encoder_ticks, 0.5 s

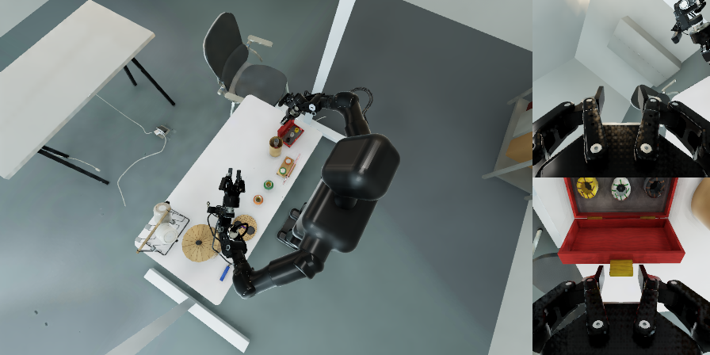R joints 66 -47 -5 57 -61 37 -14, 440 -427 119, 34 -5 -94, 14 99 0, 48. L joints -41 36 -29 -78 -12 -43 -6, 434 68 377, 43 -88 20, -47 -41 -78, 48. Camera 147 261 1297, 16 -25 -95, -85 -53 0
2800,1514,1991,2702,1357,2465,1886,48,1582,2456,1721,1156,1911,1562,1979,48

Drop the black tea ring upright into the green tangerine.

2818,1369,1994,2925,1360,2428,1831,42,1582,2456,1721,1156,1911,1562,1979,48
